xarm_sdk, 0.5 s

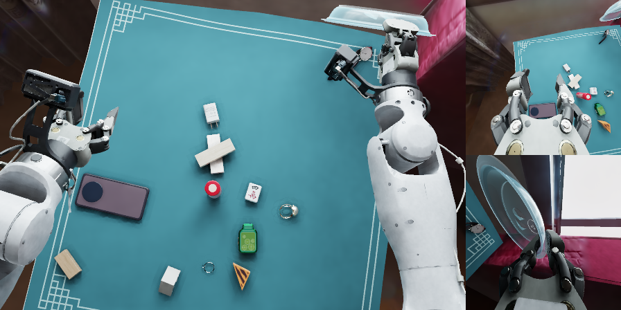R 714 -246 242, 98 8 -17, 17 -9 98, 9. L 452 244 291, 80 -12 -58, -14 -99 0, 48. Camera 305 -8 948, 16 3 -99, 17 -99 0
right.set_servo_cartesian([713.9, -245.6, 241.8, 99.6, -5.8, 93.9])
right.set_gripper_position(66)
left.set_servo_cartesian([451.6, 244.2, 291.5, -179.9, -54.2, -8.3])
left.set_gripper_position(335)

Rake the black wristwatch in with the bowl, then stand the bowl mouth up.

right.set_servo_cartesian([711.3, -246.1, 193.8, 100.3, -5.7, 93.8])
right.set_gripper_position(0)
left.set_servo_cartesian([451.6, 244.2, 291.4, -180.0, -54.2, -8.3])
left.set_gripper_position(336)
